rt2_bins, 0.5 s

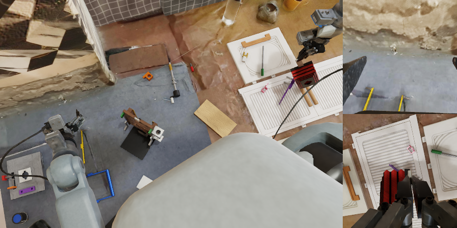R 264 -656 295, -4 20 -98, 91 -39 -11, 4. L 551 220 253, 82 -10 -56, -14 -99 -3, 101. Camera 98 18 1202, 25 -15 -96, -52 -85 0

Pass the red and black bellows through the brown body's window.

0 152 163 145 156 122 109 255 128 128 128 128 128 128 0
